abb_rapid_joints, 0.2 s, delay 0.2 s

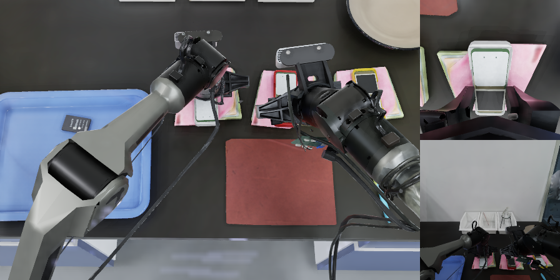R joints 29 89 -65 -14 42 27, 356 -143 164, 52 9 -85, -16 99 0, 61. L joints -37 135 -113 11 60 -44, 440 14 43, 30 0 -95, -4 100 -1, 41. Camera 5 -2 854, 38 1 -93, 0 -100 -1
T_ROB_R: MoveAbsJ [28.6,89.1,-65.2,-13.7,41.9,27.2], vmax, fine, tool0;
T_ROB_R: g_MoveTo 61.4;
T_ROB_L: MoveAbsJ [-36.5,134.5,-113.0,10.7,60.1,-43.7], vmax, fine, tool0;
T_ROB_L: g_MoveTo 41.0;

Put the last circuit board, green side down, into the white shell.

T_ROB_R: MoveAbsJ [26.9,86.2,-64.7,-3.4,42.6,26.8], vmax, fine, tool0;
T_ROB_R: g_MoveTo 56.3;
T_ROB_L: MoveAbsJ [-36.4,132.4,-111.7,11.0,59.7,-44.3], vmax, fine, tool0;
T_ROB_L: g_MoveTo 56.3;
